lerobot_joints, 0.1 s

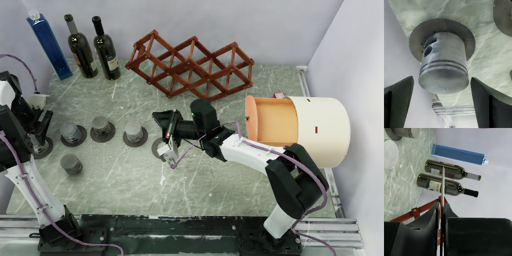R joints 40 96 55 21 -37 -106, 333 63 207, 21 94 -27, 0 28 96, 2. L joints 27 123 99 -67 -1 37, 324 506 62, -1 0 -100, -15 -99 0, 71. Camera -150 -23 944, 52 -3 -85, 0 -100 4
{"right_j1.pos": 39.5, "right_j2.pos": 95.8, "right_j3.pos": 54.8, "right_j4.pos": 21.1, "right_j5.pos": -36.7, "right_j6.pos": -105.8, "right_grip.pos": 2, "left_j1.pos": 27.3, "left_j2.pos": 123.0, "left_j3.pos": 99.4, "left_j4.pos": -67.3, "left_j5.pos": -1.2, "left_j6.pos": 36.5, "left_grip.pos": 82}

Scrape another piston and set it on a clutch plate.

{"right_j1.pos": 39.5, "right_j2.pos": 95.8, "right_j3.pos": 54.8, "right_j4.pos": 21.1, "right_j5.pos": -36.7, "right_j6.pos": -105.8, "right_grip.pos": 0, "left_j1.pos": 27.3, "left_j2.pos": 123.3, "left_j3.pos": 99.2, "left_j4.pos": -66.6, "left_j5.pos": -1.0, "left_j6.pos": 36.6, "left_grip.pos": 83}
